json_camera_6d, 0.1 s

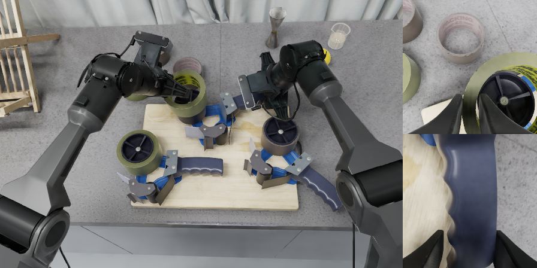R 155 -94 793, -12 20 97, -23 -96 17, 41. L -80 -115 731, 29 -8 95, 91 32 -25, 14. Camera 722, -7 -47 -88
{"right": {"position": [0.155, -0.094, 0.793], "rotation": [-0.967, 0.199, -0.156, -0.225, -0.959, 0.173], "gripper": 0.041}, "left": {"position": [-0.080, -0.115, 0.731], "rotation": [0.290, -0.943, -0.167, 0.913, 0.324, -0.249], "gripper": 0.014}}

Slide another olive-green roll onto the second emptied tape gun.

{"right": {"position": [0.155, -0.094, 0.792], "rotation": [-0.968, 0.197, -0.156, -0.224, -0.959, 0.175], "gripper": 0.025}, "left": {"position": [-0.077, -0.115, 0.733], "rotation": [0.291, -0.942, -0.169, 0.911, 0.327, -0.253], "gripper": 0.000}}
